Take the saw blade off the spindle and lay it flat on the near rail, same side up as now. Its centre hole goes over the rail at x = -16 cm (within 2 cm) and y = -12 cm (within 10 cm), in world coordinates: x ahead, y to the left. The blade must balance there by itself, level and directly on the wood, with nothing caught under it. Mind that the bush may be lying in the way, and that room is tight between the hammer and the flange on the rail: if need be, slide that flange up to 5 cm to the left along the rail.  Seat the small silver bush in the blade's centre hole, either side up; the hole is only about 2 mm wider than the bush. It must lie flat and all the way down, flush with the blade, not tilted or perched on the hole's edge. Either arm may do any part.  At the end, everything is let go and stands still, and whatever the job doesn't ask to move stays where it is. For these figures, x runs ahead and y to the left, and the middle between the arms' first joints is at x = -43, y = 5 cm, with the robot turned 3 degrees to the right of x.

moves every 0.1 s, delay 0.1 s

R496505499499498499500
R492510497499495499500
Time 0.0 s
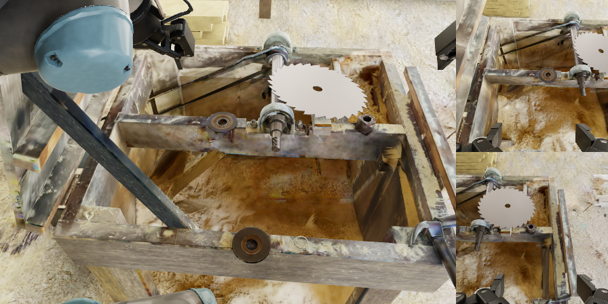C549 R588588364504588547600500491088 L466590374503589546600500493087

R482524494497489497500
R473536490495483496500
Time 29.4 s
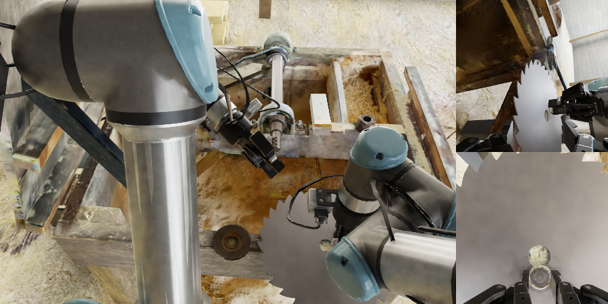C549 R553686341500600500511500599029 L524673380566542438515412456064

R483503502
R488504502
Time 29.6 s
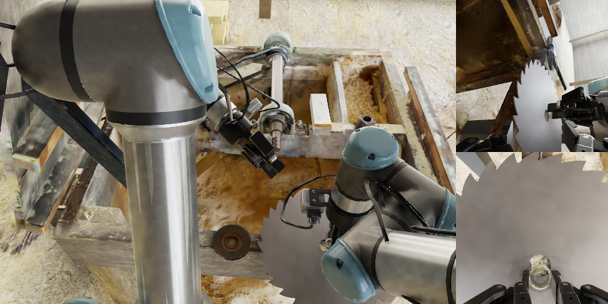C549 R550686341500600500511500599029 L524673380566542438515412456064

R493504501
R496505501
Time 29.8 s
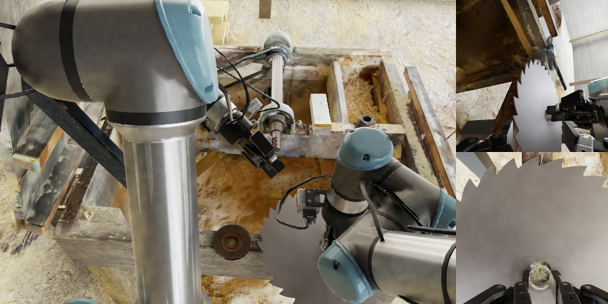C549 R548687341500600500511500599029 L524673380566542438515412456064

R498504501
R499503500
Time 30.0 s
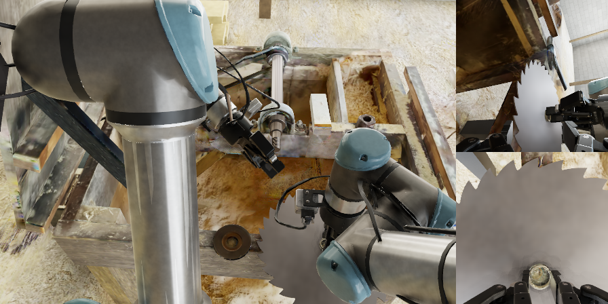C549 R548687342500600500511500599029 L524673380566542438515412456064

hold
hold
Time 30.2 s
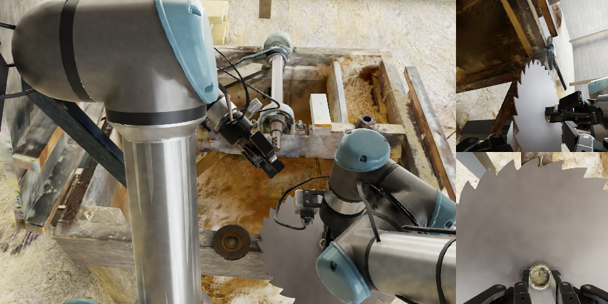C549 R548688342500600500511500599029 L524673380566542438515412456064

hold
hold
R500500500500500500521
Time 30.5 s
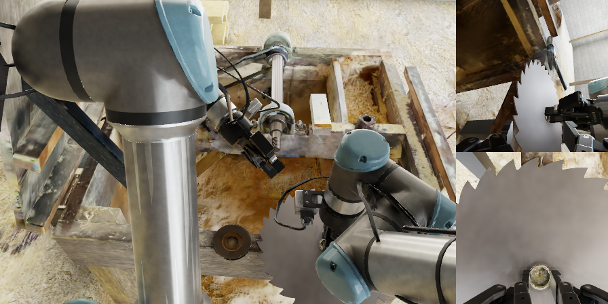C549 R548688342500600500511500599029 L524673380566542438515412456064

R500500500500500500521
R500500500500500500521
